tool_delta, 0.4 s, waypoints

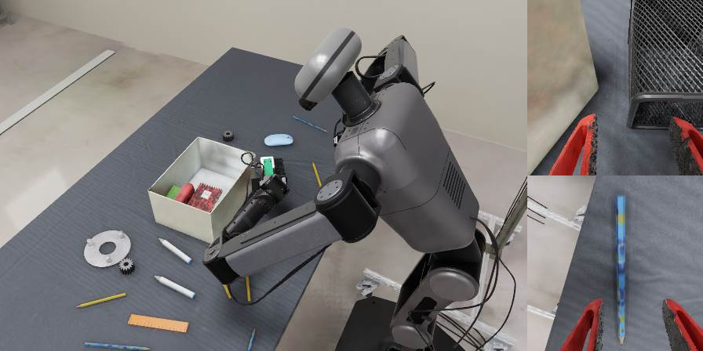R 290 1041 1179, 0 100 0, -100 0 9, 36. L 8 1057 1066, -9 64 76, 99 1 12, 37. Camera 1127, 0 69 72, 100 0 0

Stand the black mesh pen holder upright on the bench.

R498499500500500500499 L502502553499499500498
